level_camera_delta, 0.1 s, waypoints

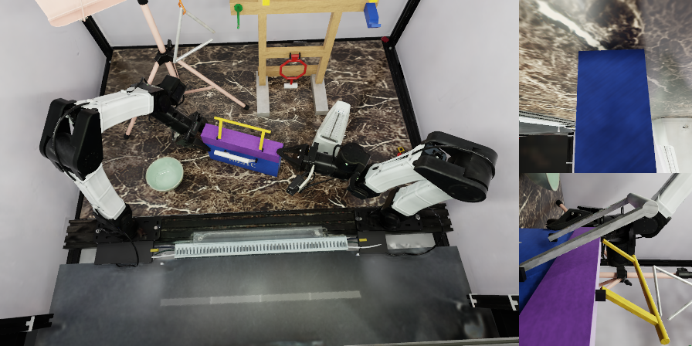R 55 709 357, -96 -2 29, 2 -100 -1, 0. L -165 796 436, 70 67 -23, 31 0 95, 41. Camera 878, -1 92 38, 100 1 0

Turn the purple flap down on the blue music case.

R514487494499499497500 L500501501501500499459
